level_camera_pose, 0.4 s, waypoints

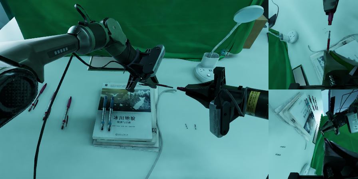R 172 331 312, -70 40 59, -23 -91 33, 10. L 78 373 379, 64 77 4, -43 40 -81, 8. Camera 518, 3 73 68, 100 -4 0
R543583328430540559477409533010 L520593345564577504457540419008

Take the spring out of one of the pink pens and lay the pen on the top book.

R567577332455521587499403523000 L534607348549584521437551442000
